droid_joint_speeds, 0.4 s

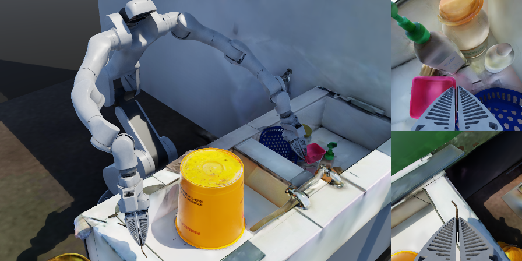R joints 16 -50 -49 -44 113 -59 -49, 677 -514 88, 37 -14 -92, -56 -82 -11, 4. L joints 2 50 58 -66 -46 56 -2, 640 476 -81, 41 20 -89, -28 -90 -33, 3. Camera 1535 -1038 1218, -61 55 -56, 67 74 0

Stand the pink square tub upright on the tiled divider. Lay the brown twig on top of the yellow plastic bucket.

[-0.01, -0.01, 0.00, -0.02, 0.01, 0.00, -0.01, 1.00, 0.00, 0.00, 0.00, -0.01, 0.00, 0.00, 0.00, 1.00]
